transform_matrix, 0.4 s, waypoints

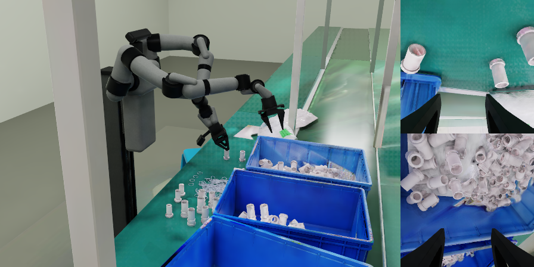R 646 -77 271, 36 -15 -92, 88 38 28, 43. L 396 63 108, 43 26 -86, -41 91 7, 42. Camera 894 -1727 848, -31 89 -34, 94 33 0
right matrix: -0.309 0.880 0.361 0.646 0.912 0.381 -0.149 -0.077 -0.269 0.284 -0.921 0.271; gripper: 0.043
left matrix: -0.803 -0.409 0.433 0.396 -0.324 0.910 0.259 0.063 -0.500 0.068 -0.863 0.108; gripper: 0.042

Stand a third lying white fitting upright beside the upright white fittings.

right matrix: -0.308 0.880 0.362 0.646 0.913 0.381 -0.149 -0.077 -0.269 0.284 -0.920 0.271; gripper: 0.044
left matrix: -0.885 0.032 0.464 0.445 0.055 0.998 0.035 0.017 -0.462 0.056 -0.885 0.110; gripper: 0.038
